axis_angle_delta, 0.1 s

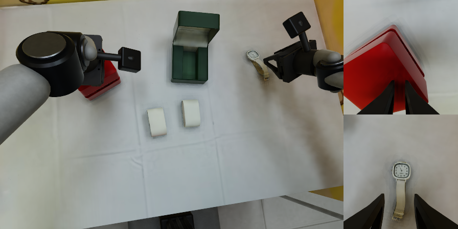R 454 -251 85, 45 21 -87, 41 -91 0, 36. L 442 216 104, -1 0 -100, -99 10 1, 12. Camera 262 121 627, 12 -14 -98, -12 -98 13

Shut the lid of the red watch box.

right position: 0.2 0.0 0.2; rotation: -0.37 -0.72 0.58 0.3; gripper: 3.6
left position: -0.2 -0.1 -1.6; rotation: 0.12 -0.86 0.49 0.8; gripper: 1.2
